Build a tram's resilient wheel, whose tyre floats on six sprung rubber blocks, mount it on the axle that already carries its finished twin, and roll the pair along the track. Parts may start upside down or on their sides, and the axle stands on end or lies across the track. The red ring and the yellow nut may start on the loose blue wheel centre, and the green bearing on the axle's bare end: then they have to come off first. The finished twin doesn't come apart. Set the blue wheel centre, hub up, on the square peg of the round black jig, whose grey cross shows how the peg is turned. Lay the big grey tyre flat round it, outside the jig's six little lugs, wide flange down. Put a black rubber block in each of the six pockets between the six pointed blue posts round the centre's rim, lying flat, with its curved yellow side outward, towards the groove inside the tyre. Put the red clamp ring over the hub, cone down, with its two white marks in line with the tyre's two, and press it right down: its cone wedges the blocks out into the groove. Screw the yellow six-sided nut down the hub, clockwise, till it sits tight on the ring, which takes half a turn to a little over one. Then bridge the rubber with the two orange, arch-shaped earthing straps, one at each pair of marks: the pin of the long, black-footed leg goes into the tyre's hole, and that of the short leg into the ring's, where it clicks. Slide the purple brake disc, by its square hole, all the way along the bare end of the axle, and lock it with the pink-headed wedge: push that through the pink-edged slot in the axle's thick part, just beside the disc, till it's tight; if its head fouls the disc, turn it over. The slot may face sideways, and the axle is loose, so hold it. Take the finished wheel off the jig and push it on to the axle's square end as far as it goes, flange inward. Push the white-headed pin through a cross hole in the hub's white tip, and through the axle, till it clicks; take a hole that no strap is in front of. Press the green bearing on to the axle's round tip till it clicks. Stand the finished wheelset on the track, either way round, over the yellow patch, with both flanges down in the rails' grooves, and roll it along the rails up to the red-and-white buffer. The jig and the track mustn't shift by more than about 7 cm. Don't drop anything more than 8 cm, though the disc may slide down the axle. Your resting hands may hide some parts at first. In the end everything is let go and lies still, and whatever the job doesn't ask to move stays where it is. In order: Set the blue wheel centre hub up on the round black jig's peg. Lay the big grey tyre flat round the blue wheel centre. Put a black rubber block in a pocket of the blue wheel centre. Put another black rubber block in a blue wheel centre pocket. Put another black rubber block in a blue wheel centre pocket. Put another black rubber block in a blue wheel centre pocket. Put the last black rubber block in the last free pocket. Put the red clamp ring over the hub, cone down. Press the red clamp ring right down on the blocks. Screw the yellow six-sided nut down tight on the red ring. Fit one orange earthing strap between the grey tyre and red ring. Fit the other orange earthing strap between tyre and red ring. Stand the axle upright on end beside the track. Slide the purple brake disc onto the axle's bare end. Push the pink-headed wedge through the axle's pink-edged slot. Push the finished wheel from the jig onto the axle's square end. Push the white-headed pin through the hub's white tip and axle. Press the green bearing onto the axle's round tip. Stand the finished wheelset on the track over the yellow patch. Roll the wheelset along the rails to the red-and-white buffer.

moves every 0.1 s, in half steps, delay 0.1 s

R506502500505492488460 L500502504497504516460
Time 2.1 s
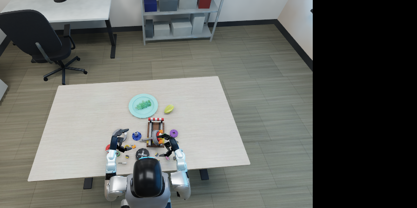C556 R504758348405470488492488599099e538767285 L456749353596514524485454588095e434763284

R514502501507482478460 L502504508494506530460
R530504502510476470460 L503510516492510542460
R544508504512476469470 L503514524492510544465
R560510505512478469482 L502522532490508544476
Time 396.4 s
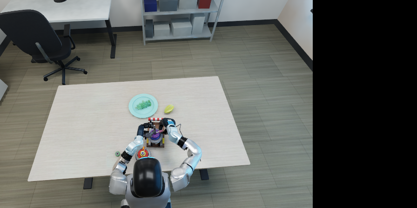C556 R508767379429567478477507597013e550734329 L495754372597515519481501598011e444756314

R494502496
R494502496
R494502496
R494502496
R494502496
R494502496
R496502496
R496502498
R496500498
R496502498
R498500498
R500498500500500500491
R500498500500500500524
R500498500500500500524
R500498500500500500516
R518500505500506498512
R516500505500506498508
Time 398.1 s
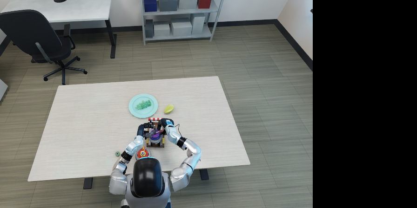C556 R506766378429566476474506596023e550734329 L495754372597515518481501598011e444756314

R510500505500504498507
R508500504500504498506
R508500502500504498505
R508500502500502500505
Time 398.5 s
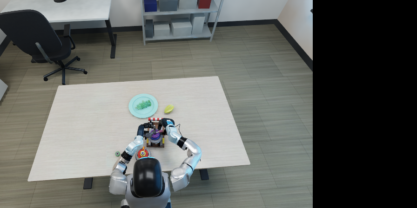C556 R506766378429567477475506597026e550734329 L495754372597515518481501598011e444756314

R506500502500502500505 L500500498500500500514
R506500502500502500505 L500500500500500500507
R508500502500504498505 L500500500
R508500502 L500482506508500494500
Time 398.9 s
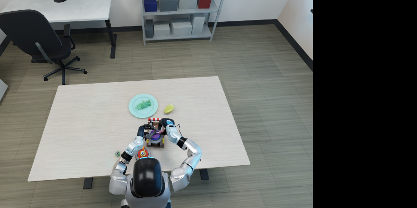C556 R506766378429567477475506597026e550734329 L495757370597519517482505598012e444756314

R508500502 L502474506510500493500
R506500504 L502474506510500493500
R512488505 L502474506510500493526
R516474507 L502472506510500495526
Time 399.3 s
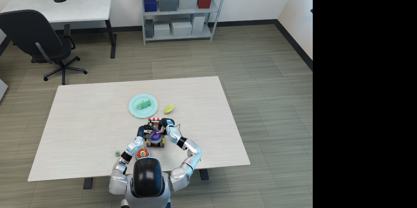C556 R507766378429567477475507597027e550734329 L495758370597519516482506598013e443756313

R520464507 L502474508510498495521
R520462507 L502474508510498495514
R536456508500496498500 L490468503510498493510
R550450511504490494500 L476466501510500493508
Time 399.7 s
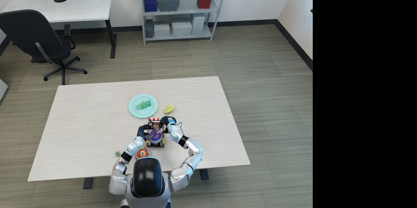C556 R510761379430568477475506597027e552730329 L495758370597519516482506598029e443756313

R548460504511478489500 L468462498510500493507
R536476496515470481500 L466460500512500493506
R527488489517466477500 L462460498512500491506
R519490485517464477500 L458458498512500491506
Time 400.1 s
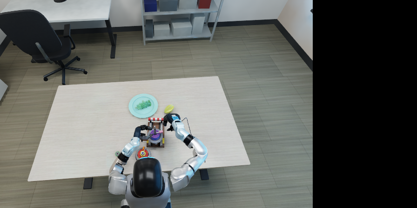C556 R516754379439574473462503593027e557725326 L488757369597520517482506598031e439756311

R517494485519464477540 L454456496512504497505
R515494485519464475540 L452456496514508501505
R513496485519466475540 L442464489516516509518
R511496483519466475532 L435470483515524515518
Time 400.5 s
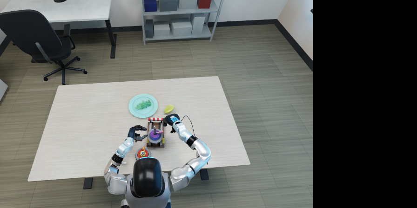C556 R518753376456585469442500582051e560723323 L479756367596523513485505599033e431754309

R511498485519470477523 L431474478517526517515
R509496486519472479516 L433474479519526515511
R507496490517480483511 L443474483519522511508
R507496490515482485508 L443476483519520513507
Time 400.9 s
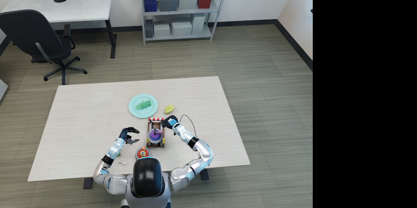C556 R518753372474592472428501569071e562721321 L466758362594535499499504600043e420747304

R507496490515482485507 L435480483519520513506
R507496490517480483506 L431482480521520515506
R504496492517480483505 L431482480521520515505
R504496492519482485505 L431484480521522515505
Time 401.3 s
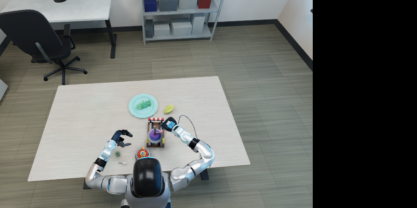C556 R518752370487597478419502559074e563720319 L454760356589544489510503599044e413742297

R505496490519482485505 L429486480521522515505
R505496490519482485505 L429488480521522517505
R503498488519482485500 L427488478521522519505
R503498490519482487500 L429488480521522519505
